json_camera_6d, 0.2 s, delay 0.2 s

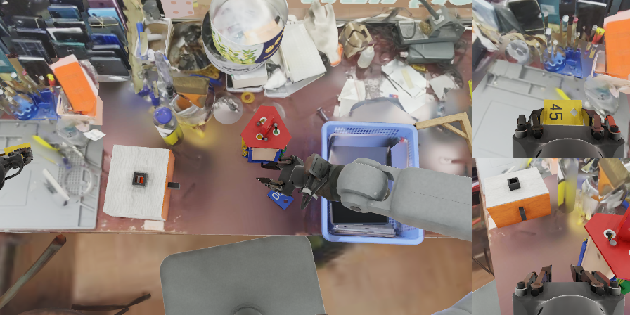R 64 38 1126, -60 -4 80, 38 -89 25, 33. L -532 -11 1108, -13 -24 96, 97 -24 7, 61. Camera 1228, 0 -25 -97
{"right": {"position": [0.064, 0.038, 1.126], "rotation": [-0.702, -0.454, -0.549, 0.383, -0.890, 0.247], "gripper": 0.033}, "left": {"position": [-0.532, -0.011, 1.108], "rotation": [-0.210, -0.942, -0.263, 0.969, -0.235, 0.069], "gripper": 0.061}}

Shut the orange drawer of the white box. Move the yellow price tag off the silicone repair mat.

{"right": {"position": [0.118, 0.031, 1.125], "rotation": [-0.677, -0.510, -0.530, 0.461, -0.856, 0.235], "gripper": 0.032}, "left": {"position": [-0.484, -0.010, 1.100], "rotation": [-0.079, -0.960, -0.267, 0.996, -0.088, 0.024], "gripper": 0.020}}
